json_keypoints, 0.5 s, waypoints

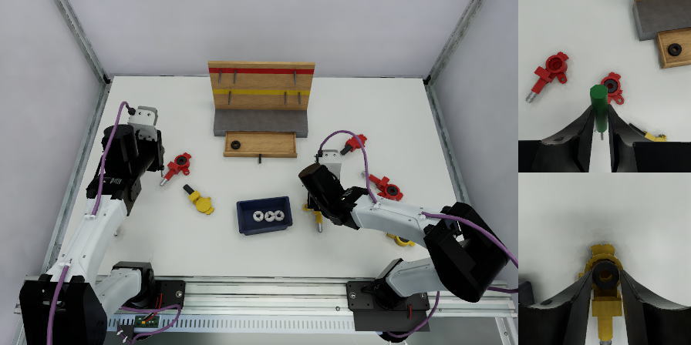R 263 -149 45, 70 0 -71, 0 -100 1, 30. L 330 279 175, 88 -13 -47, -15 -99 -1, 15. Camera -174 16 938, 50 0 -87, 1 -100 0
{"right": {"points": [179.3, -148.5, 130.3, 263.2, -124.0, 44.4, 263.2, -173.5, 44.7]}, "left": {"points": [225.5, 294.0, 231.4, 327.9, 261.5, 175.3, 333.1, 295.8, 175.5]}}

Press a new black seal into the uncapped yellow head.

{"right": {"points": [180.3, -146.8, 118.9, 264.4, -136.8, 33.3, 264.5, -156.8, 33.4]}, "left": {"points": [225.5, 293.9, 231.4, 329.0, 268.5, 175.3, 332.0, 288.3, 175.5]}}
